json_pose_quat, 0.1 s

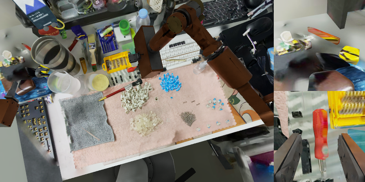R 518 -24 71, -7 37 -93, 98 21 0, 27. L 421 465 129, 93 0 -36, -1 -100 -3, 84. Camera 322 -42 694, 14 2 -99, 1 -100 -2
{"right": {"position": [0.518, -0.024, 0.071], "rotation": [0.147, -0.618, -0.763, -0.121], "gripper": 0.027}, "left": {"position": [0.421, 0.465, 0.129], "rotation": [0.010, -0.825, 0.014, -0.564], "gripper": 0.084}}

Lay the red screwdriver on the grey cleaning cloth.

{"right": {"position": [0.517, -0.024, 0.070], "rotation": [0.147, -0.621, -0.760, -0.122]}, "left": {"position": [0.423, 0.467, 0.131], "rotation": [0.010, -0.825, 0.014, -0.565]}}
